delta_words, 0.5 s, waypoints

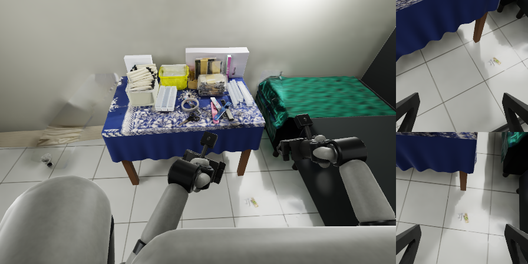R 335 547 454, -12 74 66, 98 0 19, 89. L 30 566 395, 27 73 63, 91 2 -41, 89. Base. Camera 650, 0 72 70, 100 0 0

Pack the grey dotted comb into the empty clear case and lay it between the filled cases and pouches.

R up 1 away 1 tipaway 1 close 1 L right 0 tipaway 0 close 1 B525504500
